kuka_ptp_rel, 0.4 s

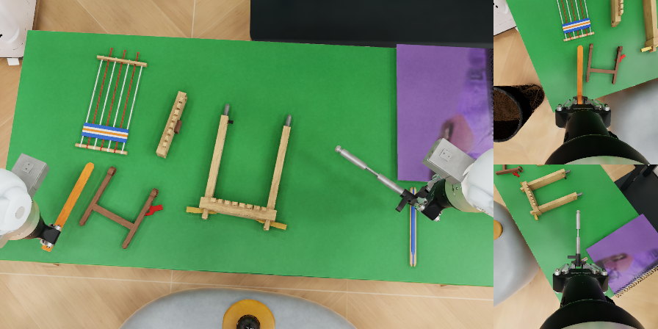R joints 47 46 -131 96 80 -20 -16, 438 -290 324, 9 17 -98, 86 -51 -1, 16. L joints -56 -45 149 -108 -124 22 -8, 312 373 300, -4 1 -100, -30 -95 0, 16. Camera 172 -2 1461, 26 2 -97, 9 -100 0

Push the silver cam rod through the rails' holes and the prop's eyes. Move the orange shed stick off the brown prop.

R: PTP_REL {A1 -10.60, A2 13.53, A3 5.65, A4 -22.39, A5 -11.91, A6 10.78, A7 -17.46}
R: GRIP(0.0)
L: PTP_REL {A1 1.81, A2 0.39, A3 -0.75, A4 0.85, A5 -0.56, A6 -1.13, A7 -0.41}
L: GRIP(0.0)
